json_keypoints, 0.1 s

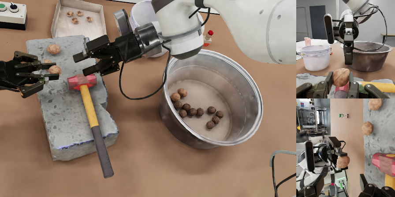R 449 -16 224, -23 90 -38, 9 -37 -92, 70. L 445 57 197, 24 -96 -11, -97 -24 1, 33. Camera -18 11 847, 49 -28 -83, -12 -96 25
{"right": {"points": [476.3, -123.5, 269.9, 445.3, 0.8, 265.8, 453.2, -32.7, 182.3]}, "left": {"points": [416.0, 172.5, 210.2, 419.5, 50.3, 197.6, 470.6, 63.2, 197.0]}}

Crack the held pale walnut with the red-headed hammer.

{"right": {"points": [467.1, -114.4, 285.7, 439.4, 5.8, 250.7, 451.1, -46.4, 178.2]}, "left": {"points": [426.7, 172.8, 169.6, 445.9, 55.6, 149.7, 465.6, 60.6, 149.7]}}
